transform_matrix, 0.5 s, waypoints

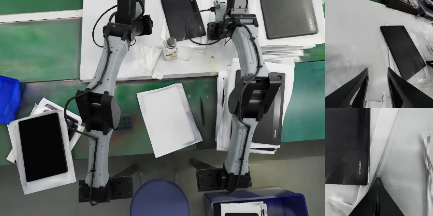R 611 -252 45, 48 16 -86, 15 -98 -10, 0. L 641 25 91, 61 -37 -70, -20 -93 31, 42. Camera 145 1 766, 20 -2 -98, -8 -100 0
right matrix: 0.864 0.146 0.482 0.611 0.078 -0.984 0.158 -0.252 0.497 -0.099 -0.862 0.045; gripper: 0.000
left matrix: 0.766 -0.204 0.610 0.641 0.049 -0.927 -0.371 0.025 0.642 0.314 -0.700 0.091; gripper: 0.042

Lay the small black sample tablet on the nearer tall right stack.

right matrix: 0.853 0.168 0.494 0.614 0.095 -0.981 0.170 -0.234 0.514 -0.098 -0.852 0.044
left matrix: 0.766 -0.202 0.610 0.641 0.050 -0.928 -0.370 0.025 0.641 0.314 -0.700 0.090
